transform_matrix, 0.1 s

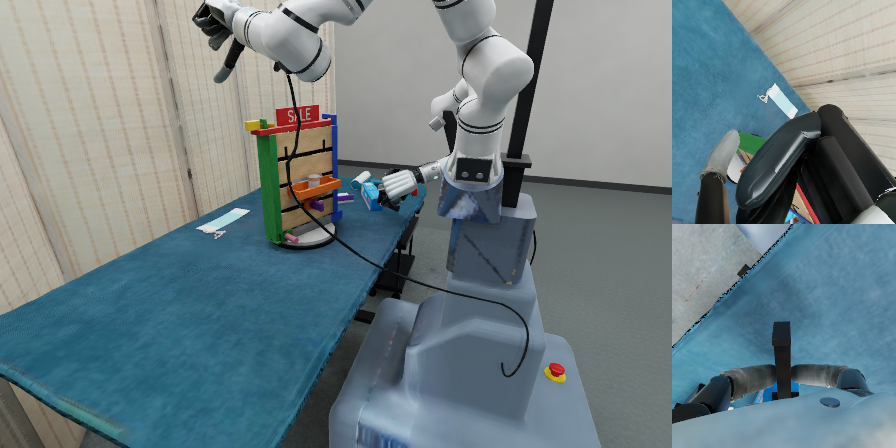R 256 -237 53, 33 -31 -89, 68 73 -1, 10, tips -1 98 115, -14 109 146, -15 87 76, -34 79 72, -51 80 66. L 500 292 507, 64 -28 -72, 47 -60 65, 85, tips 6 73 141, 18 148 151, 21 87 84, 37 78 73, 54 80 67. Camera 1 906 486, 34 -85 -40, -93 -37 -1
right matrix: -0.652 0.684 0.326 0.256 0.609 0.729 -0.312 -0.237 -0.451 -0.005 -0.892 0.053; gripper: 0.010; thumb: -0.001 0.098 0.115; index: -0.014 0.109 0.146; middle: -0.015 0.087 0.076; ring: -0.034 0.079 0.072; little: -0.051 0.080 0.066
left matrix: 0.611 0.470 0.637 0.500 0.750 -0.600 -0.278 0.292 0.251 0.648 -0.719 0.507; gripper: 0.085; thumb: 0.006 0.073 0.141; index: 0.018 0.148 0.151; middle: 0.021 0.087 0.084; ring: 0.037 0.078 0.073; little: 0.054 0.080 0.067

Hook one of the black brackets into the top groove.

right matrix: -0.655 0.697 0.290 0.256 0.644 0.717 -0.267 -0.236 -0.394 0.012 -0.919 0.056; gripper: 0.000
left matrix: 0.611 0.470 0.637 0.500 0.750 -0.600 -0.278 0.292 0.251 0.648 -0.719 0.508; gripper: 0.089; thumb: 0.005 0.074 0.141; ring: 0.037 0.078 0.072
